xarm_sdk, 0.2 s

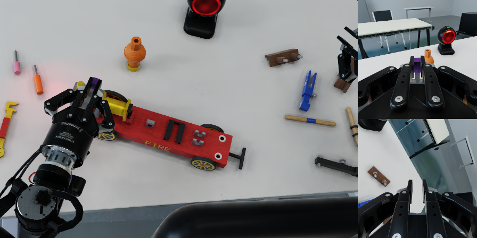R 479 -305 241, 88 6 -47, 44 -46 77, 19. L 396 211 175, 93 -33 -15, -34 -94 -4, 14. Camera 3 197 883, 41 -18 -89, -9 -98 16
right.set_servo_cartesian([478.7, -305.4, 241.3, 121.5, -26.0, 79.1])
right.set_gripper_position(185)
left.set_servo_cartesian([396.0, 210.7, 175.3, -165.6, -80.9, -34.0])
left.set_gripper_position(133)

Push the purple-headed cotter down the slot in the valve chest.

right.set_servo_cartesian([478.6, -305.4, 241.3, 121.5, -26.0, 79.2])
right.set_gripper_position(202)
left.set_servo_cartesian([397.7, 210.6, 173.7, -167.6, -80.5, -31.5])
left.set_gripper_position(0)
